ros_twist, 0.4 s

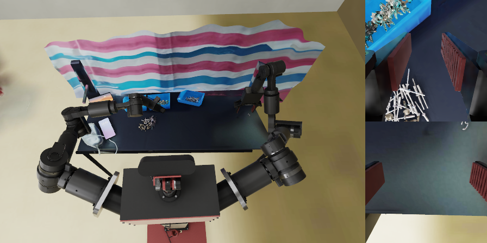R 439 -434 143, -1 0 -100, 1 -100 0, 86. L 510 60 87, 33 -28 -90, -60 -80 3, 33. Camera -195 -32 1288, 45 -3 -89, -4 -100 1

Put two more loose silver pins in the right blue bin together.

right_twist: {linear: {x: 0.000, y: 0.000, z: 0.000}, angular: {x: 0.00, y: 0.00, z: 0.00}}
right_gripper: {position: 0.086}
left_twist: {linear: {x: -0.092, y: 0.175, z: -0.069}, angular: {x: 0.18, y: 0.10, z: -0.21}}
left_gripper: {position: 0.034}
